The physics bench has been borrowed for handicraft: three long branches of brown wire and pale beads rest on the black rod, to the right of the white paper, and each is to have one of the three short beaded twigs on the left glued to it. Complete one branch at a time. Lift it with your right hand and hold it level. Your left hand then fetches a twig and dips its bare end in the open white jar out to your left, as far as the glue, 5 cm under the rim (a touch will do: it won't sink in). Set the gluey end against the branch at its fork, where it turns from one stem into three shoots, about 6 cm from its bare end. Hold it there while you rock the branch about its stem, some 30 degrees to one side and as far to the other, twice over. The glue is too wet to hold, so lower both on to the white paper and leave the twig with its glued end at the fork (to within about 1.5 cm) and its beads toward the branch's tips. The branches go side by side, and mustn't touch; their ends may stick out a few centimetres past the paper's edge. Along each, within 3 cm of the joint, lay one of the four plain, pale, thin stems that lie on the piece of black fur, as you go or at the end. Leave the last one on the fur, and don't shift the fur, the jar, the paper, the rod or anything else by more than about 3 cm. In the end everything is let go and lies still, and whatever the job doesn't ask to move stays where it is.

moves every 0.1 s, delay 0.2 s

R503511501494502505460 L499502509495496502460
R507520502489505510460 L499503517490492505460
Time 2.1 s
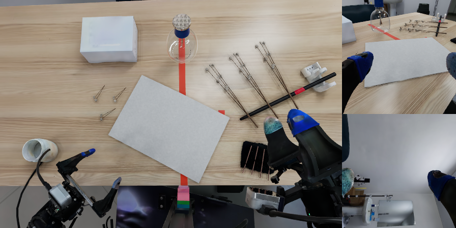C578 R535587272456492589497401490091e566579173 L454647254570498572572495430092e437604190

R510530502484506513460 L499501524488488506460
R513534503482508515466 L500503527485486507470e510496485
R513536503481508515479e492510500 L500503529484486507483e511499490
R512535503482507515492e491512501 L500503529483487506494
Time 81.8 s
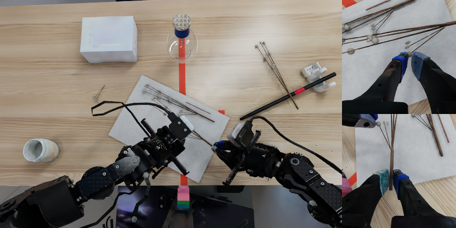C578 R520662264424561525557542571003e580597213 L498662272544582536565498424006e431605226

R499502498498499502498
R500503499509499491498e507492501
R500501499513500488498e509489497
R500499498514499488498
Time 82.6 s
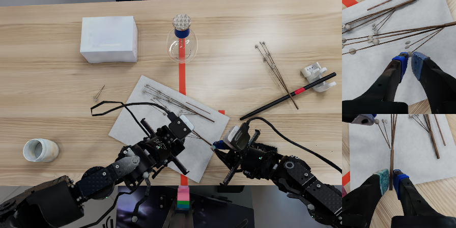C578 R520662265434566537561518577003e581595213 L498662272544582536565499424006e431605226

R498499497508499493497
R498499497
hold
hold
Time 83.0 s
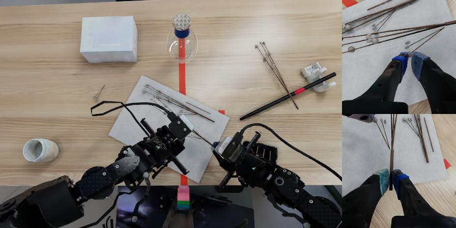C578 R519662265440566546562501579003e581595212 L498662272544582536565499424006e431605226

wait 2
R493506506500496501497 L493505503500496500500
R487512512501491501497 L485511506500491500500
R484514516501490501497 L481514508500489500500
R486514513500491502497 L483513506500490500500
R488512511500492501497 L485511505500492500500
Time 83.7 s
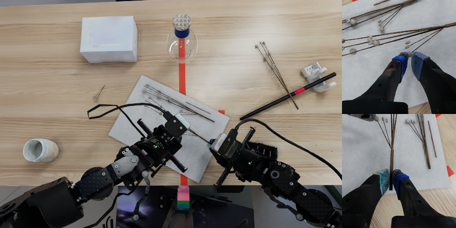C578 R516665269436566540554501584003e578598214 L494665274541582541571499430006e431606225

R493508506500495500497 L491507502500495500500
R496508504500497501497 L494508501500497500500
R497509503 L495509500499497500500
R496509503500498500497 L495510500499497500500
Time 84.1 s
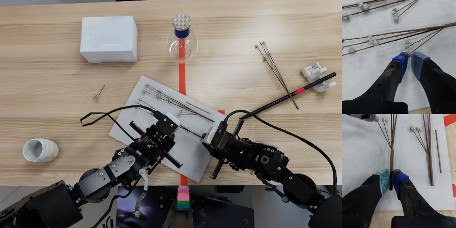C578 R513669271433565536548501588003e575602219 L490668275538581544576500435006e430606223

R497505503 L499506500
R499504503 L500506499
R499505502500500501497 L501506499
R499506501 L501508498
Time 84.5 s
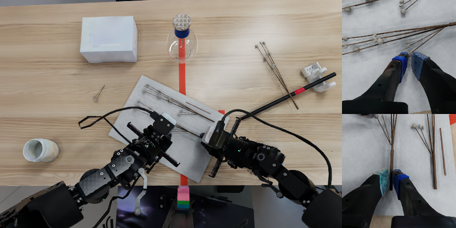C578 R512672272432565534546501589003e572604220 L488671276536582545578500438006e431606223

R499507501501499501497 L502508497
R499505502 L502506497
R499502501 L502503498
L502502498
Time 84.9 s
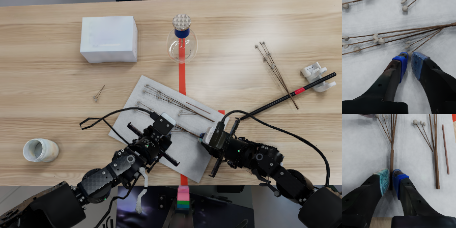C578 R512674272430563535545501589003e571605221 L488673276536582546579500438006e432607223

L502502498
L502502498
L502501498
L501501498
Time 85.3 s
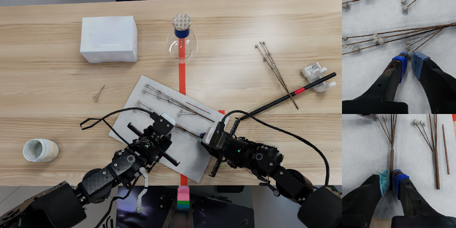C578 R512674272431563535545501589003e571605221 L488673276536581546579500438006e432607223

hold
hold
hold
hold
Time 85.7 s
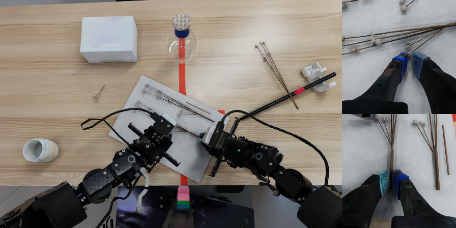C578 R511674272430563534545501589003e571605221 L488674276536581545579500438006e432607223

R500500501500500500514 L500500500500500500514
R500500501500500500510 L500500500500500500509
R500500500500501500506
hold
hold
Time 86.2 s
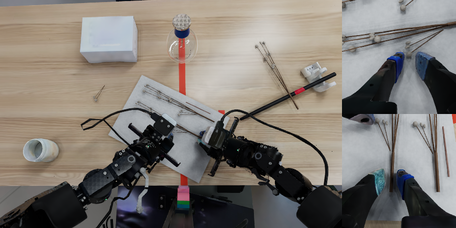C578 R511674272430563534545501589013e571605221 L488674276536581545579499438015e432607222

hold
R501493500 L500492500
R501485500 L499484501
R506485496499506500500 L486478507501493500500
R512489493498513499500 L469478514500486501500
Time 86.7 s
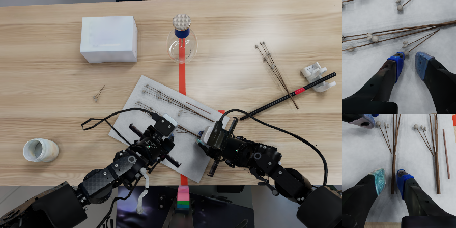C578 R510671272430563534545502589013e572604220 L490671275538582544578498437015e431606222

R515490486496518499500 L454478519500480501513
R517488485496522499500 L445478522500476501513
R519489484496522499500 L437488523500476502507
R519490483496522499500 L435496523501476502500
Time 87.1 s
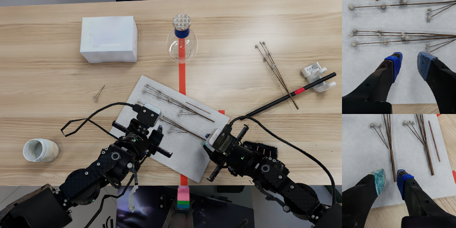C578 R517667269442566548567504574013e576600212 L474662282525582552592498460027e426602220

R521492483496523498500 L433502523500476502500
R521494482496523499500 L435504523500476501500
R522495481496523499500e496491472 L440503522500478501500e501501498
R523496480496523498500e493492471 L447503519500481501500
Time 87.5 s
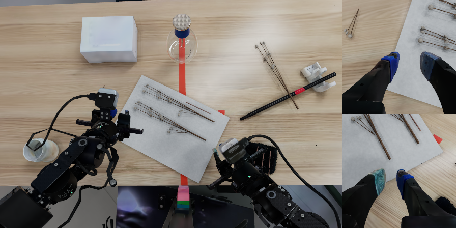C578 R525664263462570560588506548013e578596202 L450662290506582558600498493027e422599218

R521496481497524499500 L461505515500485500500
R521497481497523500500 L473507513500489500500
R521497481496523499500 L487508512501494500500
R522497481496523499500e479494470 L496510510
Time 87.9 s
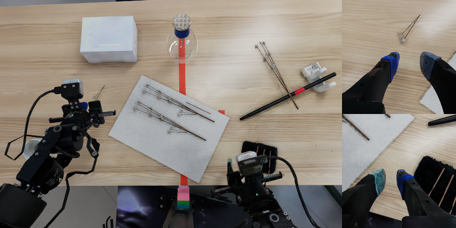C578 R536663255486574566599505516013e574593191 L432664295491582556599500515027e423600218

R519496483497522500500e474494469 L502507505
R520498483496521499500 L502502503
R517498487497516498500 L500498503
R513499489498513499500 L500498502
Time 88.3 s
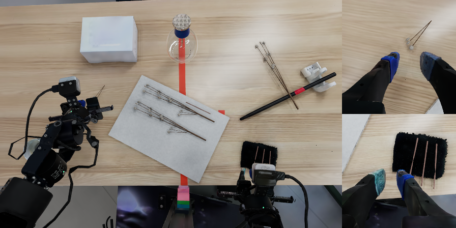C578 R543662249505577563599503488013e568591182 L430667297490582556598499518027e425602220

R508505495499508500500e476501486 L500498502
R505510500500504500500e474506489 L500499502
R504509498499503500500 L500499501
R503504498
